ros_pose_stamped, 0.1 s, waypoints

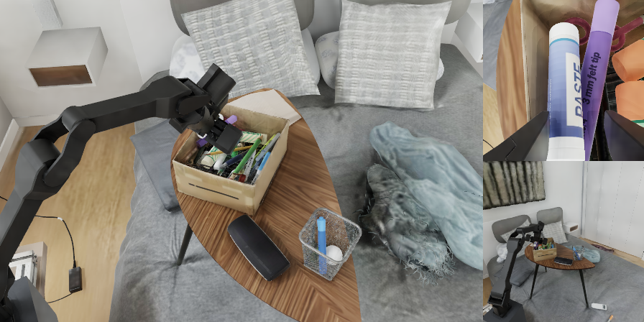R 551 167 111, 39 48 -79, 46 -84 -28, 30. Camera 243 -529 799, 34 59 -73, 86 -51 -1
pose: {position: {x: 0.5515, y: 0.1665, z: 0.1105}, orientation: {x: -0.925, y: -0.195, z: -0.253, w: 0.204}}
gripper: {position: 0.0304}

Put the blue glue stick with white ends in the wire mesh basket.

pose: {position: {x: 0.5505, y: 0.1678, z: 0.1065}, orientation: {x: -0.926, y: -0.192, z: -0.252, w: 0.205}}
gripper: {position: 0.0300}
